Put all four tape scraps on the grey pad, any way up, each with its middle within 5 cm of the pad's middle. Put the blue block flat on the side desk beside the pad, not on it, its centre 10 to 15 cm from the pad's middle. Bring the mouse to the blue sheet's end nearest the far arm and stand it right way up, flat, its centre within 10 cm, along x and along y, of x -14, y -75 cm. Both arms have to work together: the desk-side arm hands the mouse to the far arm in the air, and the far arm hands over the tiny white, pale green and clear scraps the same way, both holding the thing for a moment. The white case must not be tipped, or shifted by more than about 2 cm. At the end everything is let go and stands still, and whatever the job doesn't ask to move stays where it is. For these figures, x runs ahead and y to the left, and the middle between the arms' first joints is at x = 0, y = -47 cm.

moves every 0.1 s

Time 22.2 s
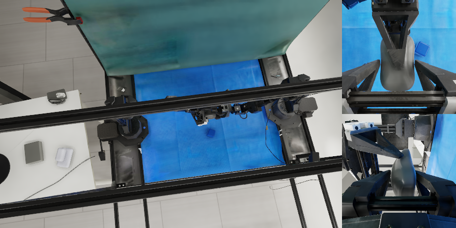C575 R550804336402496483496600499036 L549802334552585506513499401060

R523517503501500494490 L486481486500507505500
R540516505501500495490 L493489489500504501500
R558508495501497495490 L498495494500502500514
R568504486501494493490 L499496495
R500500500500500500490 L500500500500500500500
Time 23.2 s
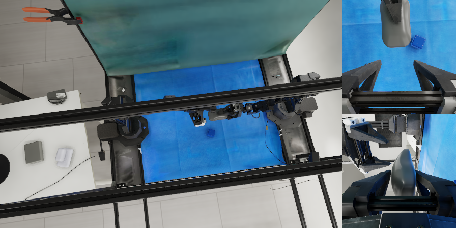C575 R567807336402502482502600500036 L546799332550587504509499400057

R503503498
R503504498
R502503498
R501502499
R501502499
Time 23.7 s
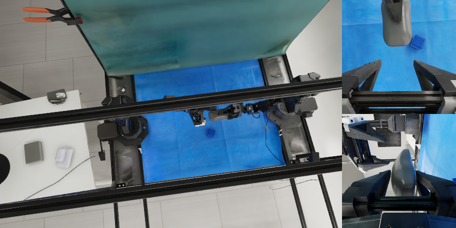C575 R568807336402503481503600500036 L546799332550587504509499400057

hold
R488503502500501500490 L499499497
R476505506 L500496494500502499500
R504506498501499498490 L500496494
R538505491501496495490 L500497496
R558508469503488488490 L509521485501509505500
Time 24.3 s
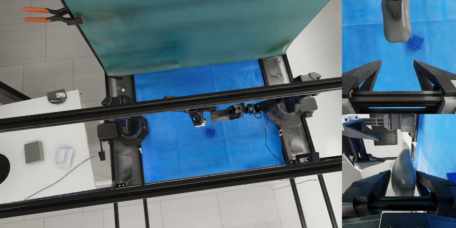C575 R573810333403508478508600501036 L547799330550587503507500400057

R560510451504482484490 L519544473501517510500
R560515443507479480490 L526562467500519512500
R559518443509477479490 L527566467500517511500
R560523447511476478490 L524558473500514509500
R561527450514476478490 L521550477500511507500
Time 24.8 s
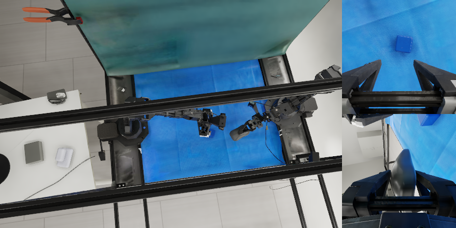C575 R597814312419535453531594516036 L556822319536593494483500401057

R561533455515476479490 L515537484500508505500
R561539459516476480490 L511527487500506503500
R542546474512483486490 L506514493500503501500
R524549485508490492490 L503505496
R509544495504497496490 L502500498
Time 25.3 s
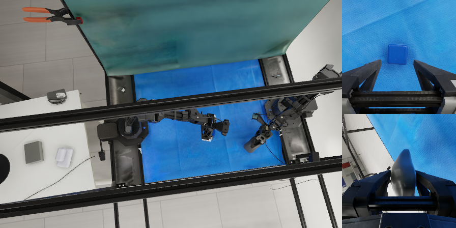C575 R619831297448562442543579544036 L561833315531595492476499403057

R504536499503499498490
R501522500 L500499498
R501512502
R501507502
R501506502
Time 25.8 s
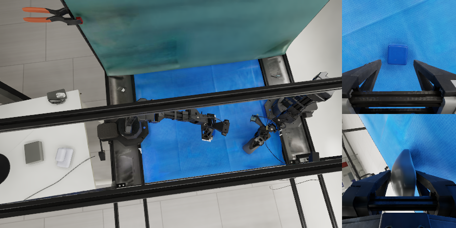C575 R619837296448562442543578545036 L561833315531595491476499403057

R502506502
R501506502
R501504501
R501504502
R502503501
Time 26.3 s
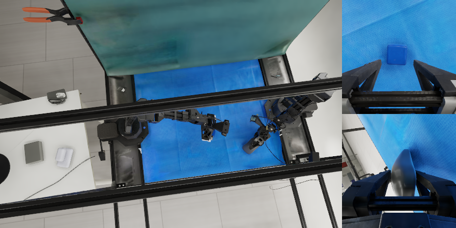C575 R619838296448563442543578545036 L561833314531595491476499403057

R501502501
R501502501500500500521
R501502501500500500521
R501501501500500500517
R499498499
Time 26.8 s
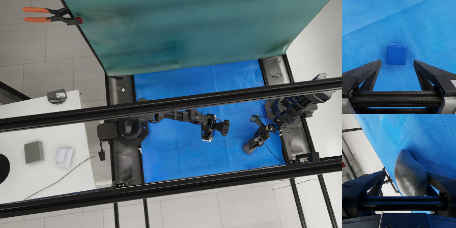C575 R620839297449564443544577546055 L561833314531595491476499403057

R498497498
R499498499
hold
R506503507504500496500 L502509501500502500500
R513507514509500491500 L503520500
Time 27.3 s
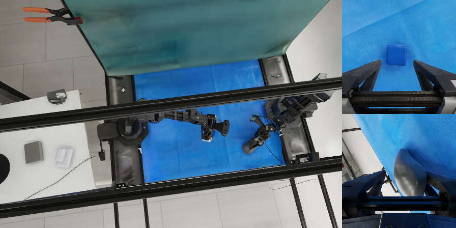C575 R621839298450567444546575548055 L561834314531594491474499403057

R517508518510500490500 L504528500500503500500
R518507519509500492500 L504531501500503501500
R519507520507500493500 L503526500
R519506520506500494500 L502522501499501501500
R517499518506500494500 L502513501
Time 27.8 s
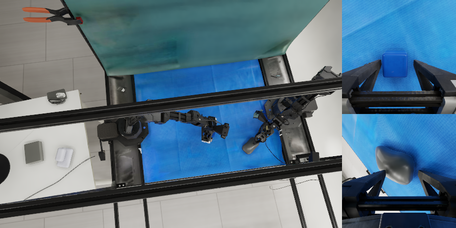C575 R629842307459578453554562557055 L563844313531595489469499405057

R515492515507500493500 L501507502
R510484510506500494500 L500504503
R505478506505501495500 L500503503
R499481500503501498500 L500504503
R495488498 L500503504
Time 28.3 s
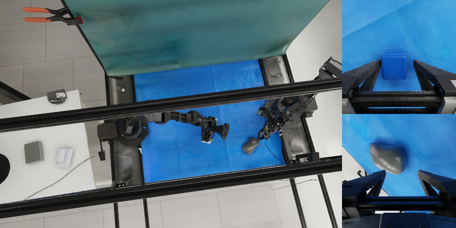C575 R633836311465585460559553561055 L563844313531595489469499405057

R495494496 L499503504
R495495495 L500501503
R496495495 L500500501
R495495495
R497496496
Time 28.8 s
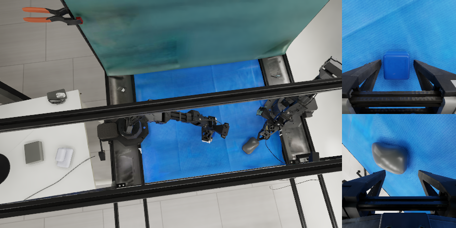C575 R632835311465584460558554561055 L563845314531595489470499405057

R498499498
hold
hold
hold
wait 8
R500500501500500500492 L500501500501501500492
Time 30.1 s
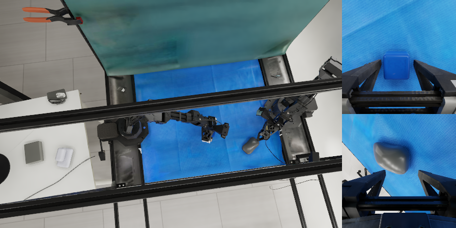C575 R632835310464584459558554561054 L563845314531595489470499405055

R500499500500500500492 L500500500500500500492
R500500501500500500484 L500501500500500500484
R500500500500500500484 L500500499500500500484
R500500501500500500484 L500499499500500500484
R500500500500500500484 L500500499500500500484
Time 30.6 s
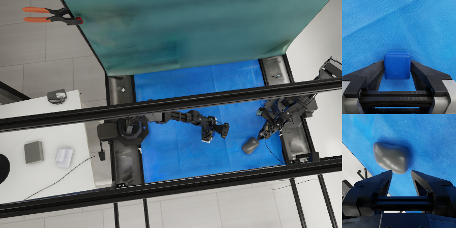C575 R632835310465584459558554561030 L563845314530595489469499405040

R500500500500500500488 L500501500500500500492
R500500500500500500494 L499501500500500500492
L500499500500500500492
hold
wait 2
R506487497505490502500 L500483501
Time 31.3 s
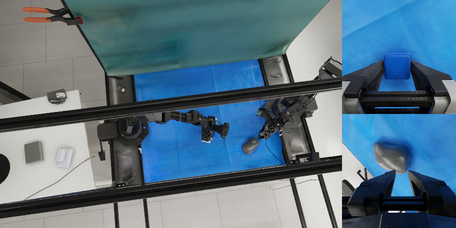C575 R632835310465584460557554563018 L563845314530595489470499405040

R511474494509480505500 L500464500
R517466490511472506500 L495443512500496498490
R520466490512470506500 L492428524500493495490
R522468490512469505500 L480434544501486495490
R522471491512468505500 L469447558501481496490
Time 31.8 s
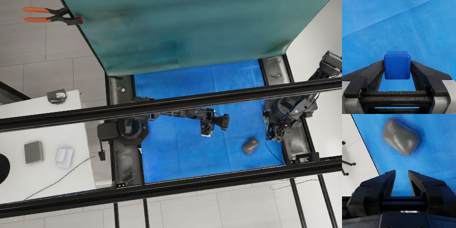C575 R639821307474589462519543588018 L558823322533594492480499402040

R523476492511468505500 L459459563501478496490
R524481492511468505500 L454467563501477496490
R526487493510468505500 L448472559501477496490
R526492494510467505500 L445476557501476497490
R527496496509467505500 L441479553501475497490
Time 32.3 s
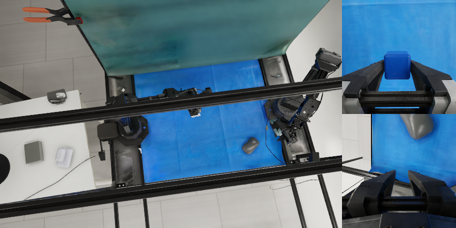C575 R649815304485593467469527591018 L537809349539592506515500401040

R527497497509467505500 L438482551500475497490
R528499500509467504500 L434484547501474497490
R528500501509467504500 L431486544501472497490
R528502503508468504500 L429488538501471498490
R529503505508467504500 L427491535501471498490
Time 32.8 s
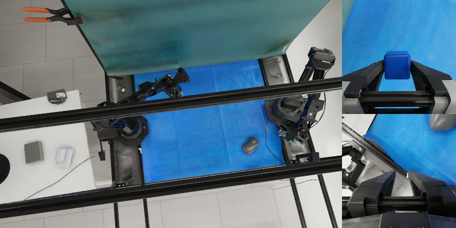C575 R659815304493596474429514569018 L511801367539589523551500414040

R529504508508466503500 L424493530501470499490
R528506510508466503500 L422495528501468499490
R527509513508467503500 L422497524501467499490
R527512516508467503500 L421500523500466500490
R526516519509467503500 L421504523499466501490
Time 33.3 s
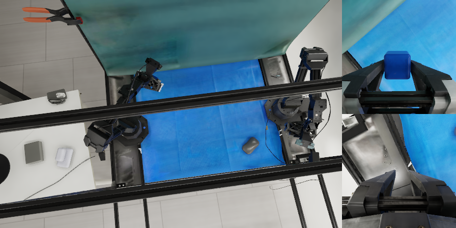C575 R671817307499598482403503525018 L478795379527587542585499448040

R525519522509467503500 L422508524498466501490
R521520522508470503500 L421512520496466501490
R517520521508474502500 L420516516494466501490
R510514515506485501500 L420519507493466501490
R504509509504494500500 L420521501493467500490
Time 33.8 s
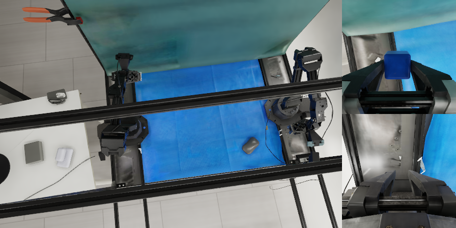C575 R680822314500600491402499483018 L439798387499588547600499503040

R502506505 L420520492494467499490
R501505505 L420520486494467499490
R501505505 L423517477495467499490
R501505505 L425514471495468498490
R501504503 L427509465500468500490
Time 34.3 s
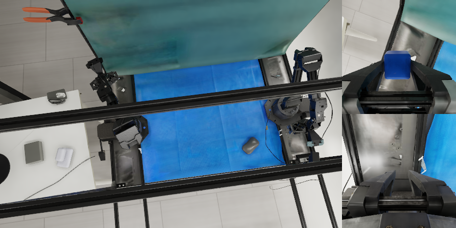C575 R680823314501600492402499482018 L405803378479590537585499552040

R500502502 L428504463504469504490
R500501502 L437501465507473507490
L447500468508477509490
L462500475507484508490
L472502480505488506490
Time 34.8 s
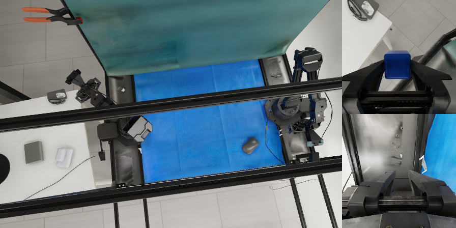C575 R680824315501600493402499482018 L381801365455582536561499579040

L485504488502493503490
L494506494
L498505498
L499505499
L499506499
L499506498
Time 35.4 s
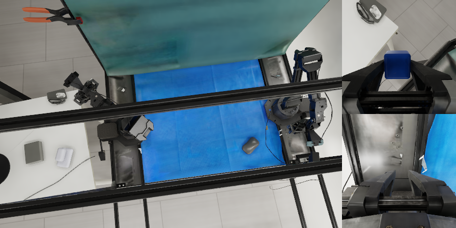C575 R680824315501600493402499482018 L378800363452580535558499581040

L499506498
L499505499
L499503500
hold
hold
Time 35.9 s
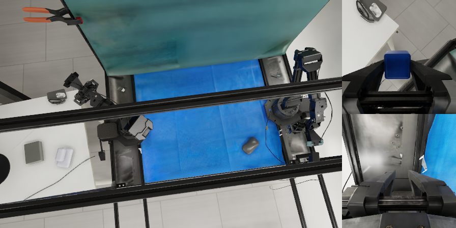C575 R680824315501600493402499482018 L378802363452581534558499582040

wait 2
R501515499501496504500 L484502498498497498490
R502529500503491507500 L468505496497493495490
R503539500504486509500 L446507492496488493490
R502542501504486510500 L434509489496486492490
R501535500503489508500 L430514483496485492490
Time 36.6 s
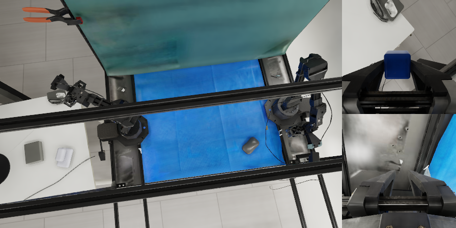C575 R681837315491600497407490466018 L360808359458588522545499589040

R501526500502491506500 L430518479496486492490
R500514500501496503500 L434526475497487493490
R500506500 L438532472497487493490
R499502501 L446539473498489495490
R499501501 L453545476499491496490
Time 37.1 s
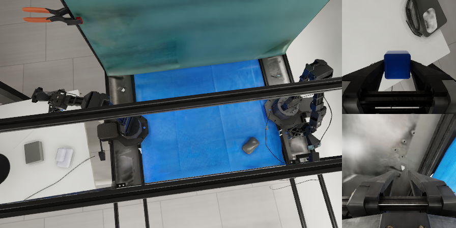C575 R682842315487599498409487460018 L335826346468594510526499597040

R499501502 L466547483500494498490
R499501502 L476545490500496500490
L486534497
L490524502
L493513503501500503490
